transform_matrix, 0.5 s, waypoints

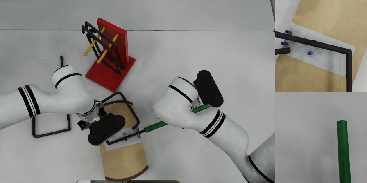R 356 -147 89, 14 -19 -97, -93 -37 -6, 18. L 335 127 83, 1 1 -100, -56 83 0, 8. Camera 156 -1 864, 34 -1 -94, 0 -100 1
right matrix: 0.345 -0.928 0.141 0.356 -0.909 -0.368 -0.194 -0.147 0.232 -0.062 -0.971 0.089; gripper: 0.018
left matrix: -0.825 -0.565 0.007 0.335 -0.564 0.825 0.008 0.127 -0.010 0.003 -1.000 0.083; gripper: 0.008

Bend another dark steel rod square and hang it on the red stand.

right matrix: 0.263 -0.961 0.083 0.343 -0.934 -0.276 -0.228 -0.153 0.242 -0.017 -0.970 0.089; gripper: 0.000
left matrix: -0.873 -0.489 0.001 0.346 -0.489 0.873 0.005 0.131 -0.004 0.004 -1.000 0.084; gripper: 0.000
